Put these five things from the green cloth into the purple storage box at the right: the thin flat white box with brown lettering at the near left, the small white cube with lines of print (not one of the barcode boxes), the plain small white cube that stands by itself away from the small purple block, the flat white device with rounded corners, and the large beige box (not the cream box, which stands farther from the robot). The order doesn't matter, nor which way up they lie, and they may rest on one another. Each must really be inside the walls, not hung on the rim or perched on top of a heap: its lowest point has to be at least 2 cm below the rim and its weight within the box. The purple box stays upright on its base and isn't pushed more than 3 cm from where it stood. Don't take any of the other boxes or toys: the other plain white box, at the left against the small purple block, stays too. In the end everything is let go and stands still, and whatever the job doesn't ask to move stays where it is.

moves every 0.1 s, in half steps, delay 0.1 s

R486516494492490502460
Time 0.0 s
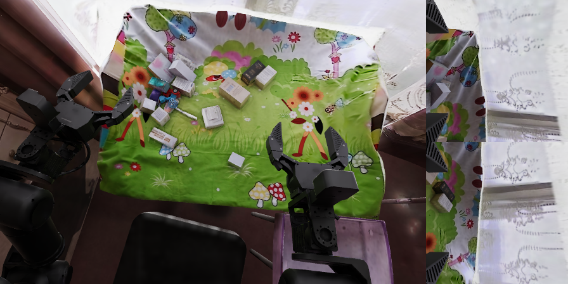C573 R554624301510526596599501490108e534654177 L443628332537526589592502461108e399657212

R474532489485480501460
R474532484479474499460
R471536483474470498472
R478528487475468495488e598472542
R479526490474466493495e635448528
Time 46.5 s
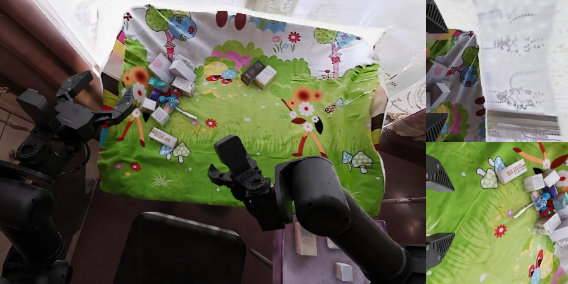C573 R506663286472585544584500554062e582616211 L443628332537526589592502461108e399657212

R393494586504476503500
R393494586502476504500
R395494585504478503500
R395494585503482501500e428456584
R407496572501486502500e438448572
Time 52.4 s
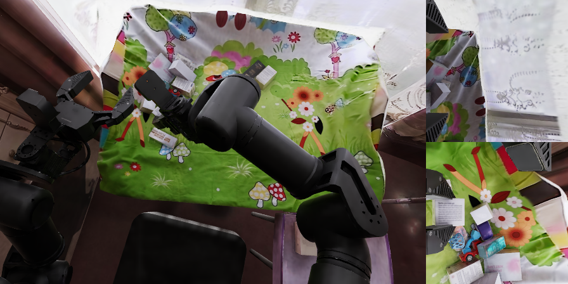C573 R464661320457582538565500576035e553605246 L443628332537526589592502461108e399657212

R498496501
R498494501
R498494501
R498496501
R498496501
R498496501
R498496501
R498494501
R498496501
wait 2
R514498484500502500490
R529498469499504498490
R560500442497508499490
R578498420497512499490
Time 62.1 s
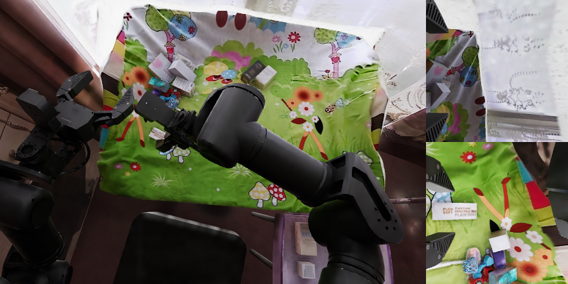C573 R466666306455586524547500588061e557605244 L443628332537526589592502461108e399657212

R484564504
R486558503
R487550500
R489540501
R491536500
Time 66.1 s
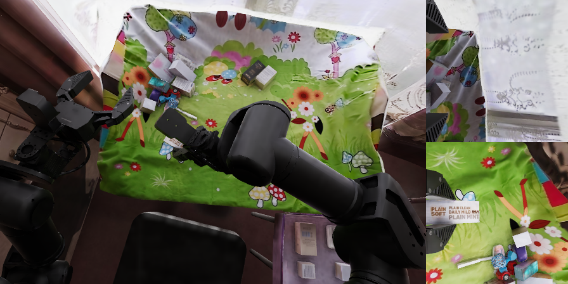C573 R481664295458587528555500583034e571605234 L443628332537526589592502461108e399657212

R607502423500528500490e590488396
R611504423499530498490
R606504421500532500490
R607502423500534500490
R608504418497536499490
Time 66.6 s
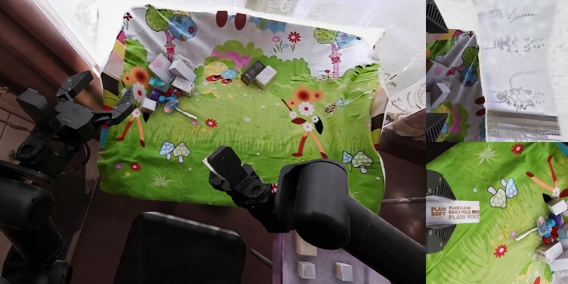C573 R508664276467586539576500565034e591601205 L443628332537526589592502461108e399657212

R609504420499538498490
R608504418499536498490
R609506415497536499490
R609506415496536497490
R609508411496536497490
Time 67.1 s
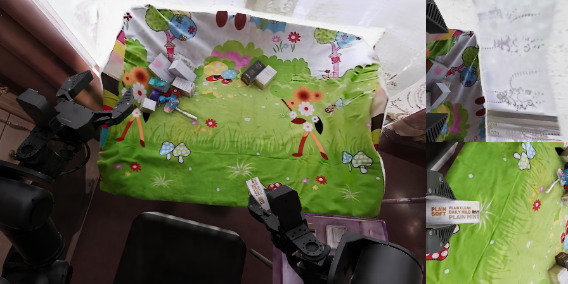C573 R536663257481586548593501535034e597575169 L443628332537526589592502461108e399657212

R608506413496534497490e437358411
R609508411495534498490e428376429
R609512411495532498490
R608512412497530499490
R595530427497526499490
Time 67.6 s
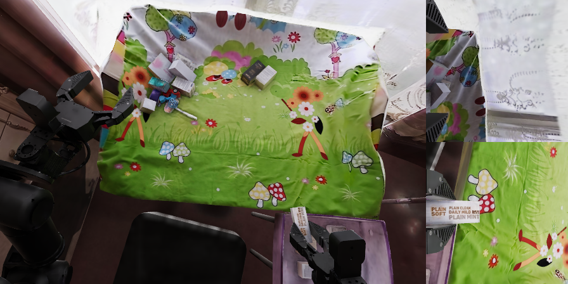C573 R563664237496586551600500507034e584547148 L443628332537526589592502461108e399657212

R581552439497522499490
R547582460498516501490
R527604473498512501490
R503598487499506503490
R498586492
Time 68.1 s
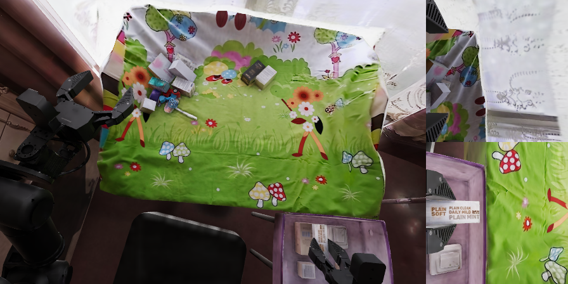C573 R579682227505586550600499491034e586553147 L443628332537526589592502461108e399657212

R495566498
R496552497
R497536499
R497528499
R498514501
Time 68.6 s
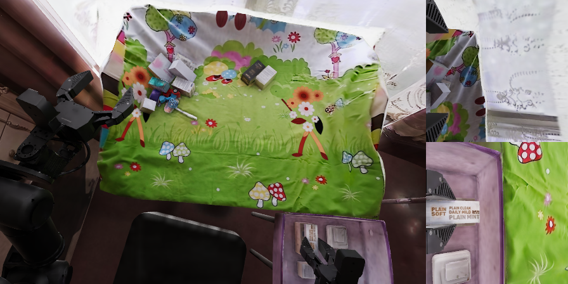C573 R578696226505586550600500491034e592565152 L443628332537526589592502461108e399657212

R500504500
hold
hold
R500500500500498500515
R500498500500498500515
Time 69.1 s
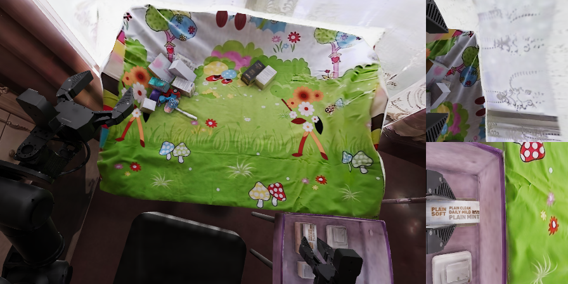C573 R578697226504586550600500491035e593567153 L443628332537526589592502461108e399657212

R500498500500500500512
R498500501500500500505
hold
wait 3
R498480501
R500458500
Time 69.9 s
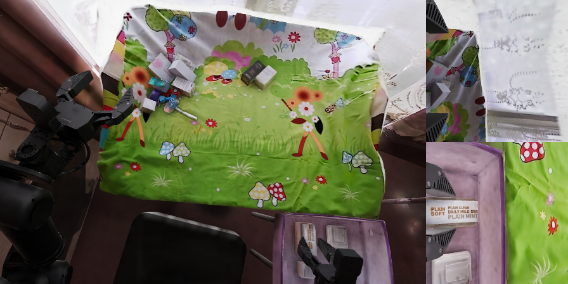C573 R578696226504586550600500491047e592565152 L443628332537526589592502461108e399657212

R503422501
R503396501
R504394503
R504404503
R503432501
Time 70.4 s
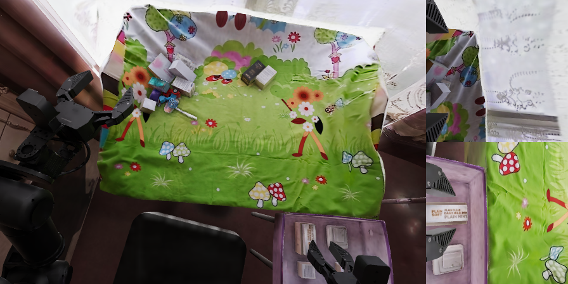C573 R578675226504587550600501491047e583549145 L443628332537526589592502461108e399657212

R503456501
R500480500
R500494500
hold
hold
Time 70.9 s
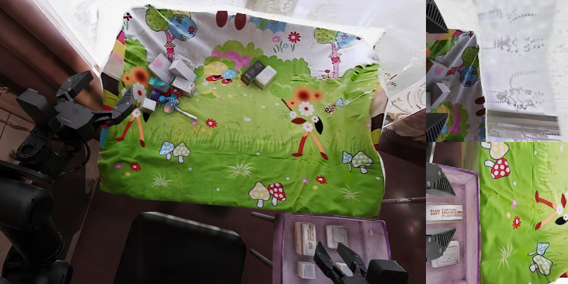C573 R578667226505586550600500491047e576541142 L443628332537526589592502461108e399657212

hold
hold
hold
hold
hold
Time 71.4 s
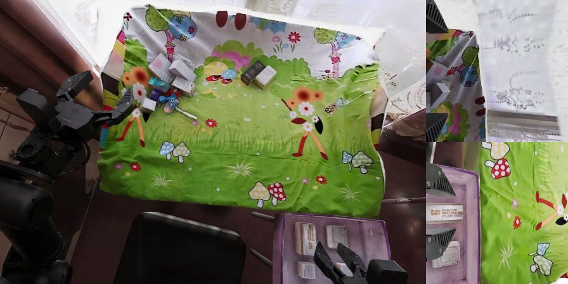C573 R578667226504586550600500491047e576541142 L443628332537526589592502461108e399657212

hold
hold
hold
hold
hold
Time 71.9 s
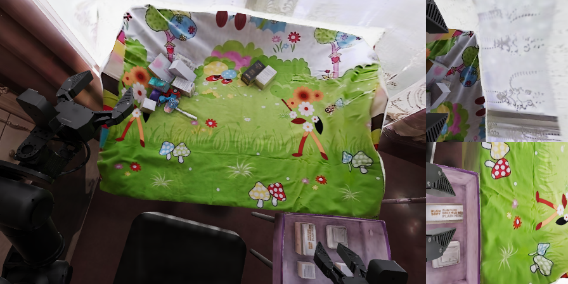C573 R578667226504586550600500491047e576541142 L443628332537526589592502461108e399657212

done
